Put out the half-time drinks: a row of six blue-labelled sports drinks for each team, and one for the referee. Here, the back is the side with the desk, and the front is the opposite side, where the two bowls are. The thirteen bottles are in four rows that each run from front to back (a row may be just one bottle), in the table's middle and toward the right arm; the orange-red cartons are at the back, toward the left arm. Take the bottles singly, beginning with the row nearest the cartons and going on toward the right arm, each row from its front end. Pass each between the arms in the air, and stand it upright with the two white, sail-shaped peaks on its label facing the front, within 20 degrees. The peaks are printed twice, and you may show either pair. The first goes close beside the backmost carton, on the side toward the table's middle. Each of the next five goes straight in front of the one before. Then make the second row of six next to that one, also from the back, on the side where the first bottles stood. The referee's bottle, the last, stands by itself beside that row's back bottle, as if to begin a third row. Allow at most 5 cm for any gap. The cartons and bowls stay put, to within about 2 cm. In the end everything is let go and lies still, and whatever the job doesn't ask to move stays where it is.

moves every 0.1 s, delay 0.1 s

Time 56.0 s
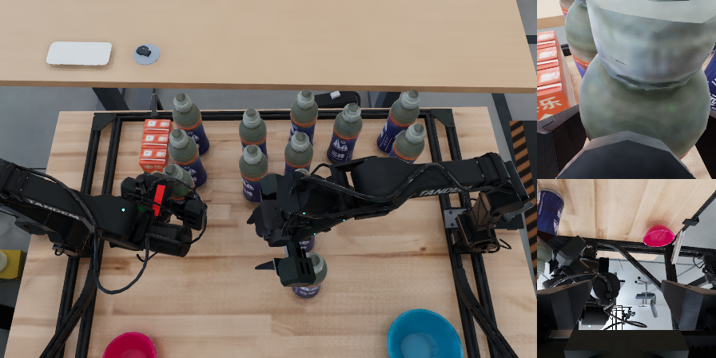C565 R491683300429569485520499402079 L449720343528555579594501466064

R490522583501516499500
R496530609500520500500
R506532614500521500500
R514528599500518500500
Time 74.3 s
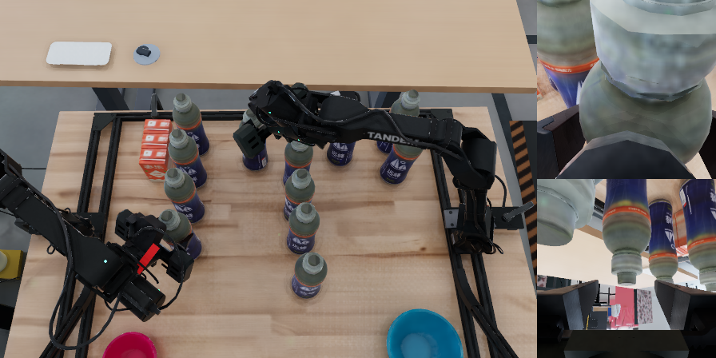C565 R489700376445562556429500430063 L450723318549556567582499442064

R496508505 L500505500
R496507505 L500503500500500500514
R496508505 L500501500500500500514
R495507503 L500501500500500500512
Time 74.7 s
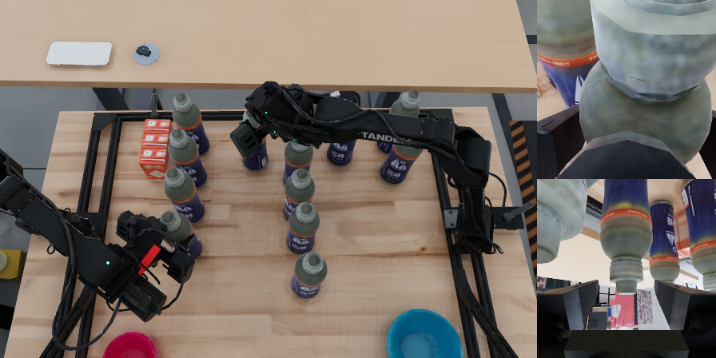C565 R488703378445562556429500430063 L450724319549555568582499442069

R496507504
R497504503 L497499496
R498503502 L495495493
R499501501500500500460 L494493491
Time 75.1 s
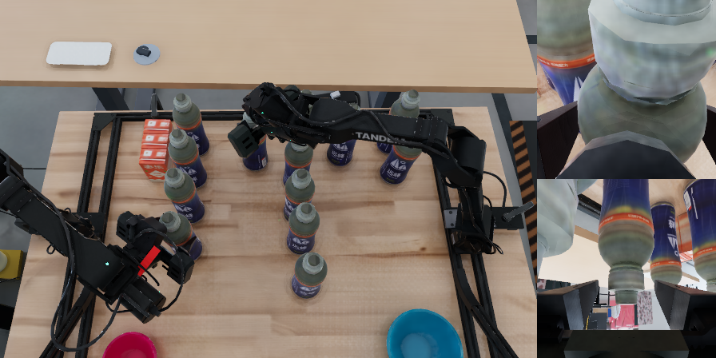C565 R486706380445562556429500430063 L449723317549555568581498442076

R500501500500500500460 L493494491
R500501500500499500460 L493495491
R500501500500500500462 L494495491
R500500500500500500463 L496497495
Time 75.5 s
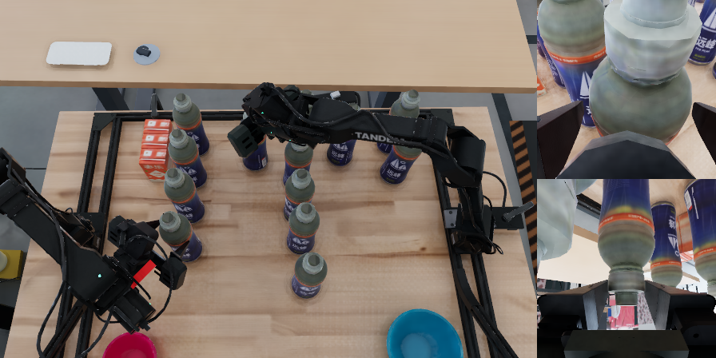C565 R486706380445562556429500430039 L447721314549554568582498442076

R500499499500500500463 L497497495
R500500500 L496497495
L496496494
R500498500 L496497495
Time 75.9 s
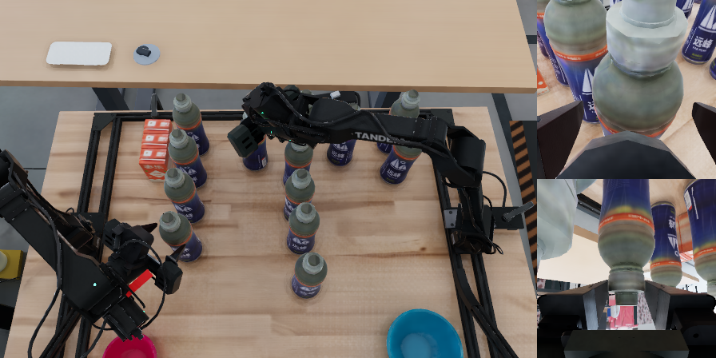C565 R486706380445562556429500430039 L446719312549554568582498442076

R500495500 L496497495
R500492500 L496498495
R500492500 L497498496
R500491500 L498498497
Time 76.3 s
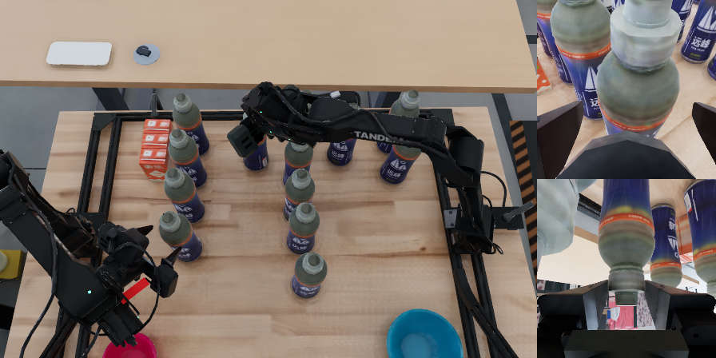C565 R486706380446564555429501430039 L444718310549554568582498442076

R499490500 L498499497
R499489500 L497499496
R499489500 L498499497500500501500
R500491500 L498499497
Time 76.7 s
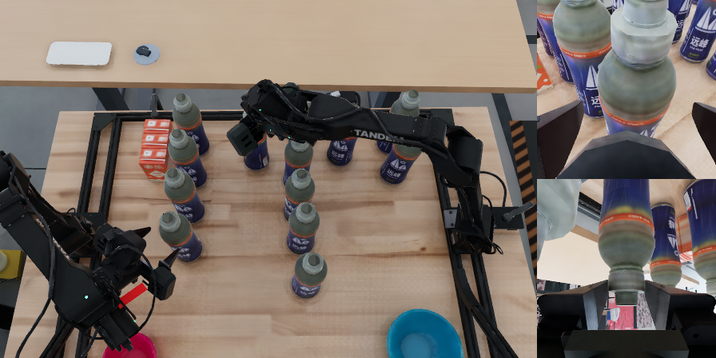C565 R486705380446564555429501430039 L443717309549554568582498442076

R500491500 L498499497
R500492500 L498499498
R500487500 L499495500500503500500
R500484501 L500490500500506500500
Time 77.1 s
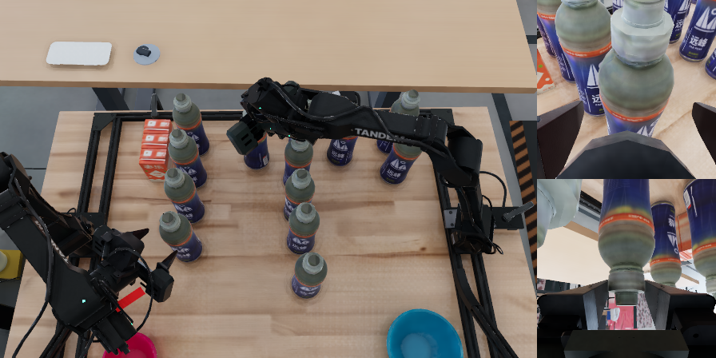C565 R486703380447564555429501430039 L443715308550554568581498442076

R500486500 L500493500500505500500
R500492500
R500496500
R499495500
